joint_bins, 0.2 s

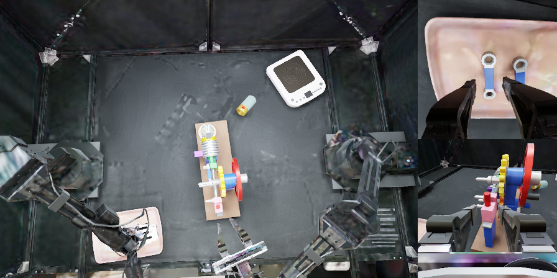R joints 46 47 -23 -68 107 -56, -188 -22 153, 91 35 -22, 35 -93 -5, 29. L joints -44 6 38 0 45 36, -212 249 27, 0 0 -100, -20 98 0, 31. Camera -158 24 1053, 23 -1 -97, -4 -100 0

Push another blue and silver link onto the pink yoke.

128 128 128 128 128 128 137 128 131 129 128 124 128 139
